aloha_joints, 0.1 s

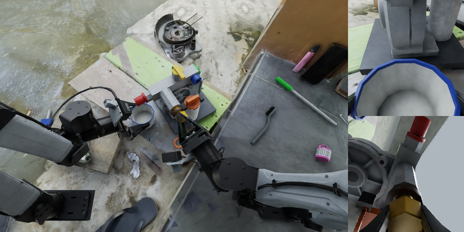R joints 73 98 22 75 42 -115, 217 -24 288, 86 51 -1, -21 38 90, 28. L joints -26 107 16 69 34 13, 273 112 183, 45 -84 -31, -88 -47 0, 80. Camera 54 0 692, 39 0 -92, 0 -100 0
[-0.455, 1.869, 0.274, 1.209, 0.587, 0.225, 0.81, 1.273, 1.718, 0.388, 1.308, 0.733, -2.001, 0.28]

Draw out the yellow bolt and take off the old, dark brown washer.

[-0.457, 1.873, 0.260, 1.222, 0.588, 0.221, 1.00, 1.273, 1.718, 0.388, 1.308, 0.733, -2.001, 0.00]
